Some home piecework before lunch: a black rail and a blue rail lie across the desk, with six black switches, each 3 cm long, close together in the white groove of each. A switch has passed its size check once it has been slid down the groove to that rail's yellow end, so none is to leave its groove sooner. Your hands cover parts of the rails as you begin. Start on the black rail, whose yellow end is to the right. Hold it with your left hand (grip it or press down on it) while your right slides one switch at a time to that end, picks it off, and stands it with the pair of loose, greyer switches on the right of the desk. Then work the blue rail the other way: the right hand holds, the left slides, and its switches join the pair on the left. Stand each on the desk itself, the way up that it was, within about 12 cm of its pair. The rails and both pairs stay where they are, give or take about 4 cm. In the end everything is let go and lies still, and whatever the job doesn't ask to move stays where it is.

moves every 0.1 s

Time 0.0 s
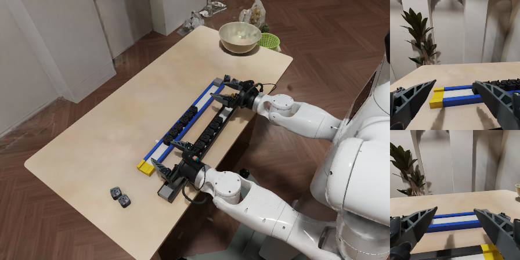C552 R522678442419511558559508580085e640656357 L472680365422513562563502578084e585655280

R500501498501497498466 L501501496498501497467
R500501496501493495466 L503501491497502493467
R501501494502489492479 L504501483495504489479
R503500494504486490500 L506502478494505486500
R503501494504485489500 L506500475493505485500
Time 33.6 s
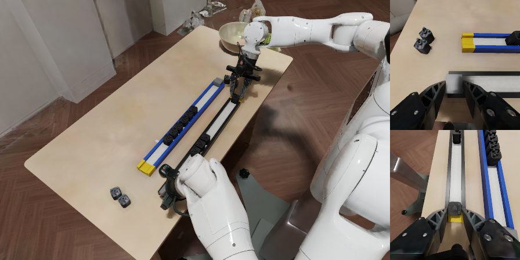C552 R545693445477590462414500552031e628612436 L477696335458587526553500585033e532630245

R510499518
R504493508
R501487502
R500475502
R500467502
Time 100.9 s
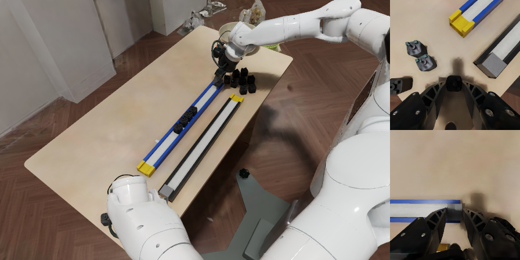C552 R525694472469593520554500584033e616603438 L460697321493595530598500521031e511602248

L500490500500500500511
L499482499
L499476510
L502476521
L505484531501507501509
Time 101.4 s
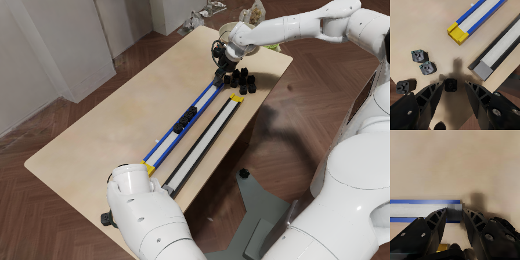C552 R525694472469593520554500584033e616603438 L462690326494595529598500520043e511600249

L506491534501514500509
L507496536501514500506
L506496537501511501500
L507497537500510501500
L507497536500510500500
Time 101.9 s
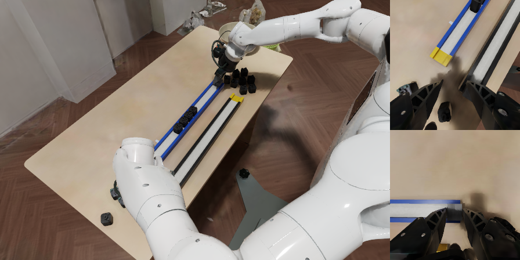C552 R525694472469593520554500584033e616603438 L467688343501595530600499498051e505604260

L507497537501510500500
L507496537501510501500
L508497536500510501500
L507497537500510500500
L507497537500510500500
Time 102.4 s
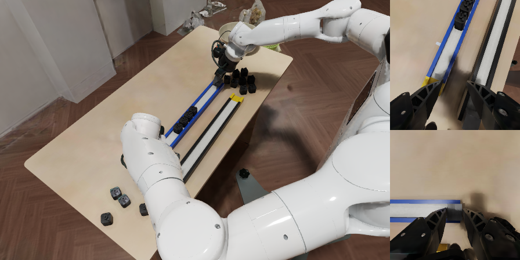C552 R525694472469593520554500584033e616603438 L471688361507595530598499480051e501606274

L506496537501510501500
L507496537501510501500
L507497536500510500500
L507497536500510500500
L506497536500510501500
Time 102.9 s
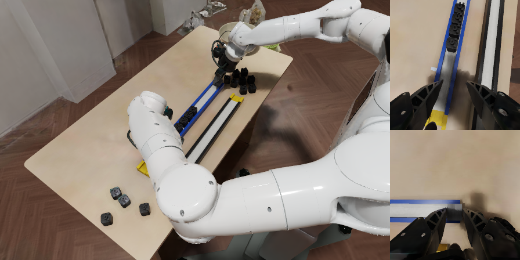C552 R525694472469593520554500584033e616603438 L476688379512595528592499462051e499606291

L506497533500509501500
L505497529500508501500
L503497523500506500500
L501498513501503500500
L500498510501502501500
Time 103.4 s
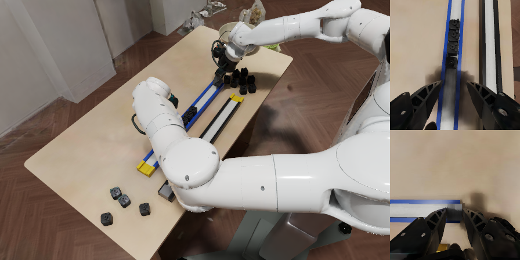C552 R525694472469593520554500584033e616603438 L479687390515595527588499452051e500605303

L500498510500503501500
L502498512500503500500
L500498510500502500500
L500498508500502501500
L500498508500502501500
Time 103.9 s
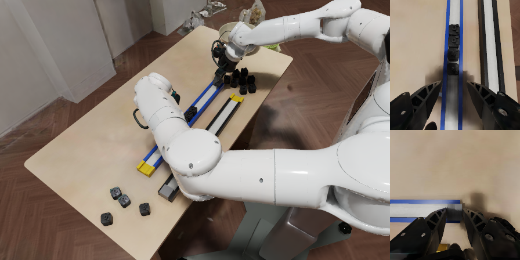C552 R525694472469593520554500584033e616603438 L480687395516595526585499448051e502605309

L501498508500502500500
L500498508500502500500
L499498505
L499498502
L498498500
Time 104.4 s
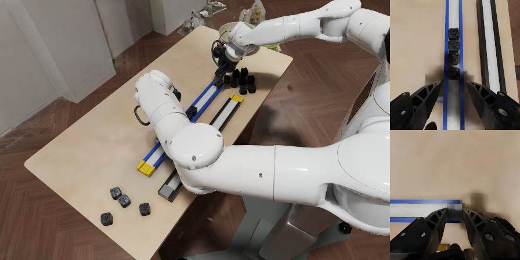C552 R525694472469593520554500584033e616603438 L481687397517595526584499446051e502605312

L498498500
L498498500
L498499500
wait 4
L503507505
L505513509
L509518511
L509519510
L507513506
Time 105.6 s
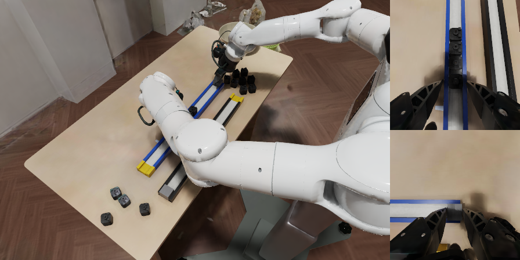C552 R525694472469593520554500584033e616603438 L482692401516595526584500446051e505608317

L504507502
L501503500500500500472
L502502500500500500472
L502502500500500500484
L501502499500500500493
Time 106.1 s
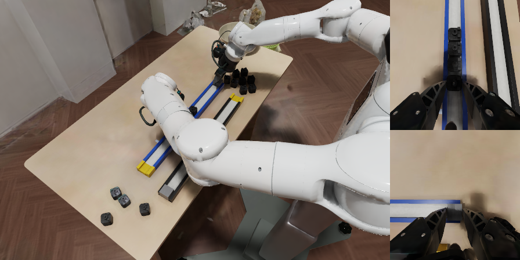C552 R525694472469593520554500584033e616603438 L483693402517595526584500446031e506608317

L501502499500500500493
L501501499500500500493
L500500498500500500470
L499498497
L493499488
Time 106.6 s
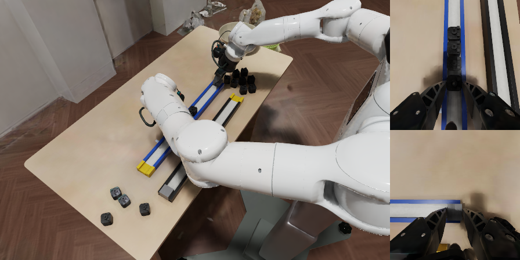C552 R525694472469593520554500584033e616603438 L483693401517595526584500446031e505608316

L487499480
L482499474
L483499473
L483499472
L483499472
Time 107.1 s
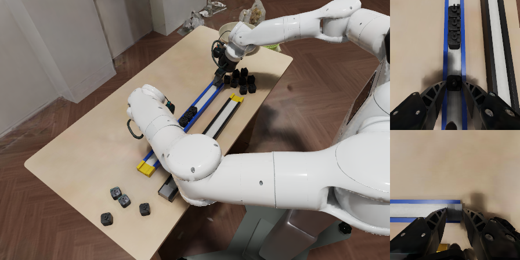C552 R525694472469593520554500584033e616603438 L474693388517595526584500446031e501607306

L482499472
L482499473
L483499473
L483499473
L482499472
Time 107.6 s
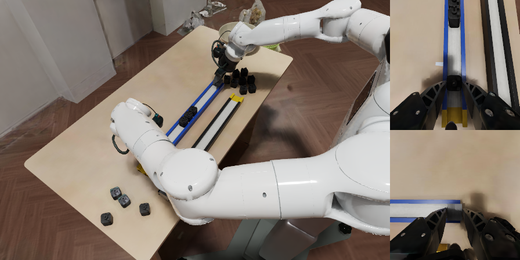C552 R525694472469593520554500584033e616603438 L466693375517595526584500446031e500606298

L482499472
L482500472
L482500472e500503487
L484499475e501503489
L486499479
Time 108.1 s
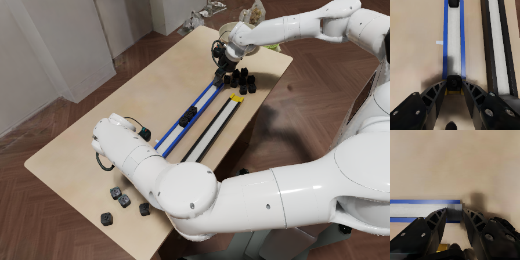C552 R525694472469593520554500584033e616603438 L457693360517595526584500446031e499606290

L492499489
L496493496
L499486501
L498474501
L498465502
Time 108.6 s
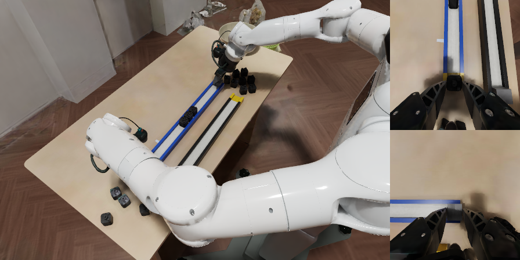C552 R525694472469593520554500584033e616603438 L456688357517595525584499446031e499604288

L497475503
L498489504
L500497502
L499497501
L499497501
L499497501
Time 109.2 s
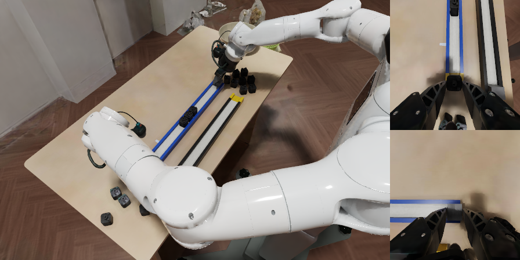C552 R525694472469593520554500584033e616603438 L456684358517595526584500446031e498602286

L499498501
hold
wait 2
L500499496500496500490
L501499492500492500490
L502501484500487500490
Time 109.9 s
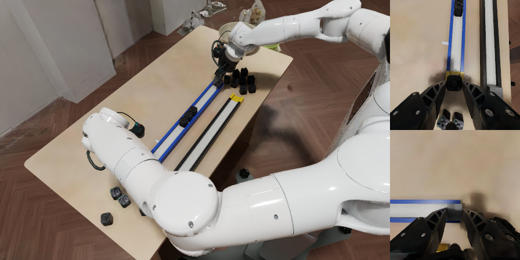C552 R525694472469593520554500584033e616603438 L455683357515595527587500451031e498602284

L504503479500484499490
L504503476500482499490
L504502477500482500490
L505502477500483500490
L505502477500483499490
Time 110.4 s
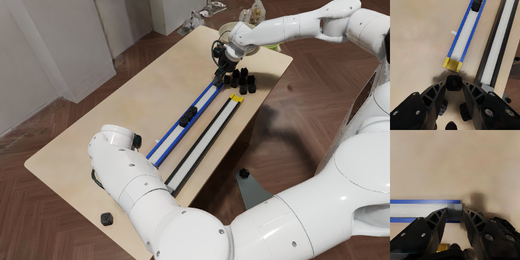C552 R525694472469593520554500584033e616603438 L456683345504595531599501484031e502602267

L505503477500482499490
L505503478499482500490
L505504480499482499490
L504505484500483499490
L504513483500487500490
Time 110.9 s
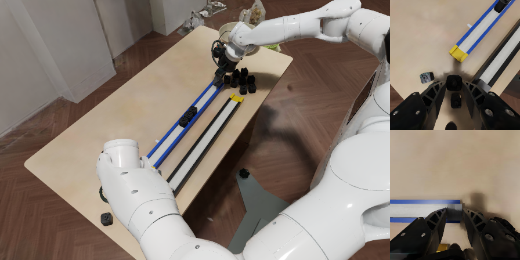C552 R525694472469593520554500584033e616603438 L456684336494595531599500517031e507602256

L505518482499492500490
L505515486499496499490
L503514494
L501515499
L502516500
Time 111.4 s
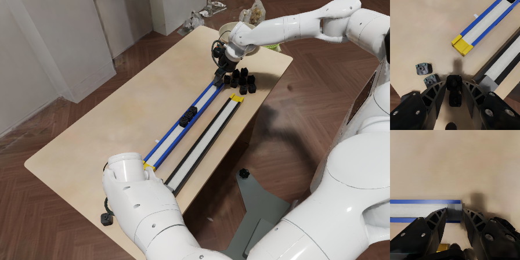C552 R525694472469593520554500584033e616603438 L457690332493595530598501522031e508604254

L503515500
L503513500
L503510499
L502509500
L502510500
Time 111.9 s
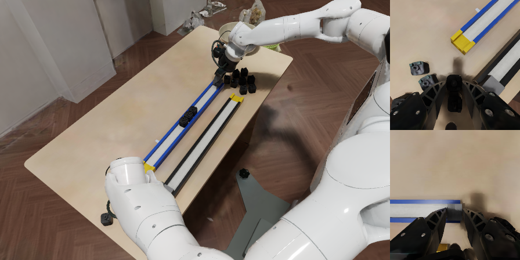C552 R525694472469593520554500584033e616603438 L457694332493595530598500522031e508605255

L502511500e497499504
L502509499e497497503
L500503500
hold
hold
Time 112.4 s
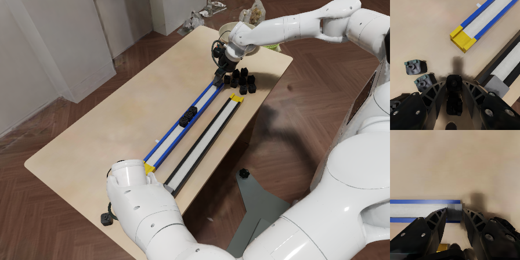C552 R525694472469593520554500584033e616603438 L458697332493595530598500522031e508605256

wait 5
L500499500500500500514
L500499500500500500513
L500491500500500500511
L501483500
L503478509
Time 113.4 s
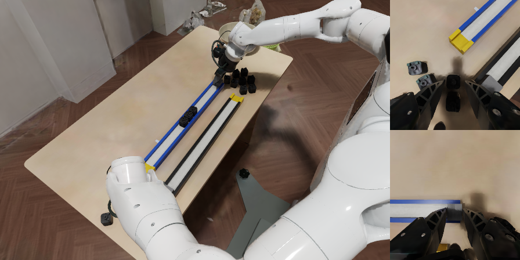C552 R525694472469593520554500584033e616603438 L458693333493595530598500522042e507604256

L505477519
L508485528501508500509
L510492532501515500509
L511497532500513500505
L510498533500511500500
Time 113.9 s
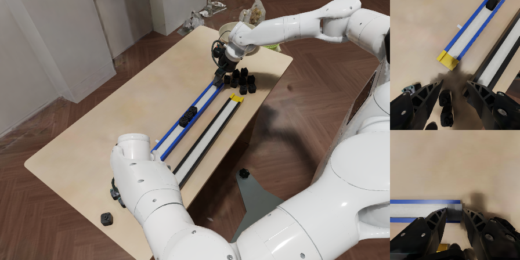C552 R525694472469593520554500584033e616603438 L463688345498595531600500508050e505604261

L512498534500510500500
L511498534500510501500
L512498534500511500500
L512499534500511500500e491496528
L511499533500510500500
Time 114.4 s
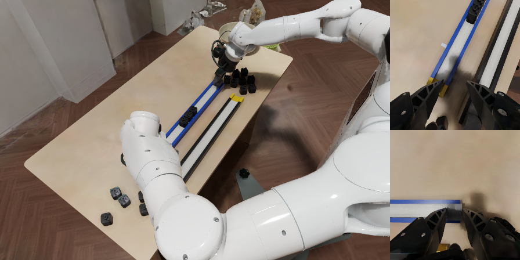C552 R525694472469593520554500584033e616603438 L470688363505595530599499487050e500604276

L510498533500510501500
L510498533500510501500
L512498534500510500500
L512498534500510500500
L511498533500510500500
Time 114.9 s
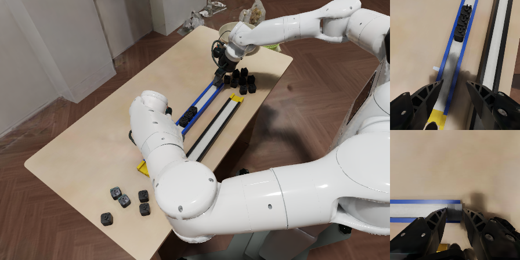C552 R525694472469593520554500584033e616603438 L476687380510595529595499470050e499604291

L511499533500510500500
L511499533500510501500
L510499531500510501500
L508499526500508500500
L506499520500506500500
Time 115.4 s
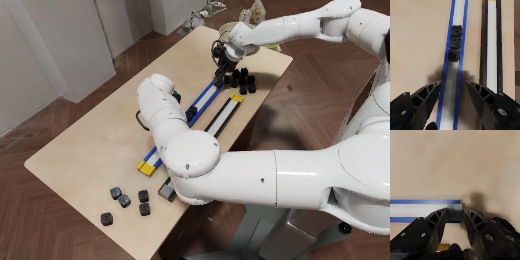C552 R525694472469593520554500584033e616603438 L481687395515595528589500454050e500603306

L503500511500503500500
L502500509500503500500
L503500509499503500500
L504499510499503501500
L503499508500503501500
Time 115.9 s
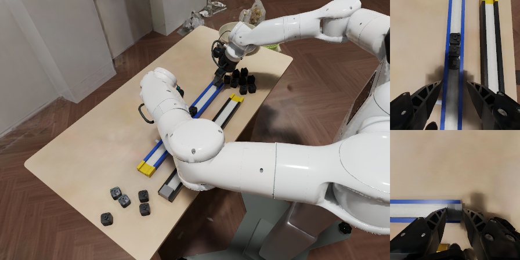C552 R525694472469593520554500584033e616603438 L483687400516595526586500450050e502603313

L502500507
L502500506500502500500
L502500507500503500500
L502500506
L501500504
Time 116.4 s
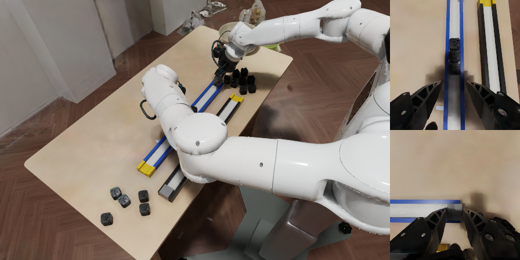C552 R525694472469593520554500584033e616603438 L484687403517595526585500447050e504603316

hold
hold
hold
hold
L504507506
L508514513
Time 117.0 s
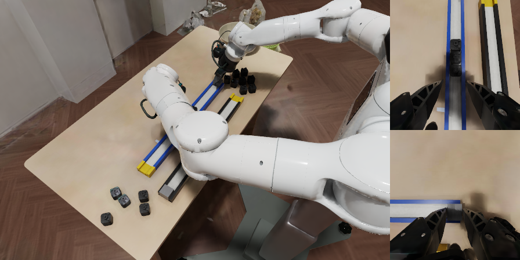C552 R525694472469593520554500584033e616603438 L485688405516595526585500447050e505604319

L513519515
L512519514
L507512508
L503506503
L500503500500500500473
